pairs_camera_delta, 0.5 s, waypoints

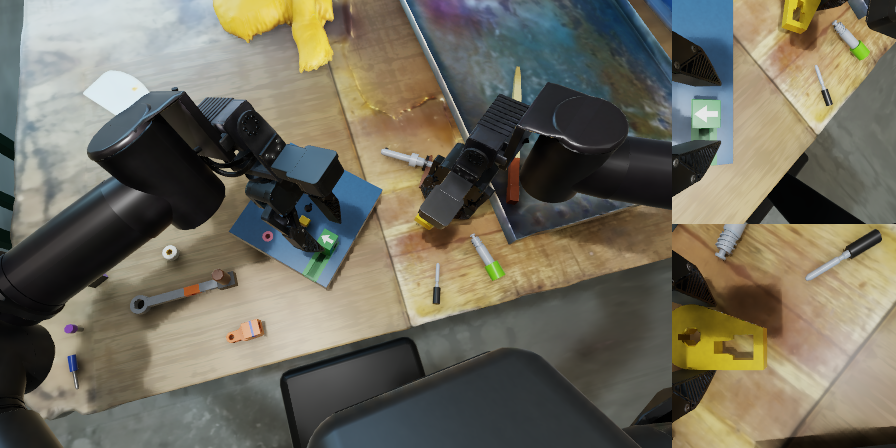R 212 -40 724, 1 32 95, -79 -58 20, 56. L -19 13 610, 44 53 73, -50 81 -29, 50. Camera 709, 0 -32 -95

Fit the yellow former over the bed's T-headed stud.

R: position x=-2 y=-34 z=-89 rotation rx=+0.7 ry=-0.4 rz=+0.2 grip=-41 | L: position x=+0 y=+0 z=+0 rotation rx=+0.1 ry=+0.0 rz=+0.0 grip=+1
